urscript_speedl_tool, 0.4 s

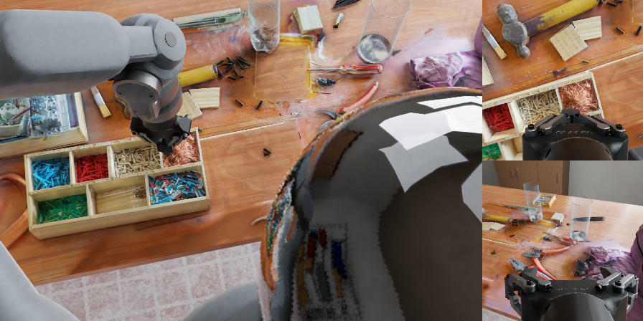R 343 855 403, -38 57 73, 88 -1 47, 102. L -124 934 413, -1 100 -1, 99 1 -10, 1. Camera 1009, 0 92 39, 100 0 0

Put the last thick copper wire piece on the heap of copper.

speedl(in_tool([0.000, 0.000, 0.000, 0.00, 0.00, 0.00]), a=5) # right
rq_move(0) # right
speedl(in_tool([0.016, 0.012, 0.016, 0.00, 0.00, 0.00]), a=5) # left
rq_move(255) # left
